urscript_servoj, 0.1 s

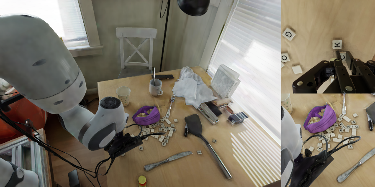R joints -21 23 11 -150 -34 171 -66, 402 -20 23, -1 0 -100, -100 0 1, 17. Camera 325 -344 723, 37 61 -70, 86 -51 1
servoj([-0.3609, 0.4029, 0.1889, -2.6178, -0.5932, 2.9795, -1.1580])
rq_move(206)

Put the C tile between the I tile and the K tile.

servoj([-0.3238, 0.4363, 0.1527, -2.5901, -0.6265, 3.0038, -1.1299])
rq_move(255)
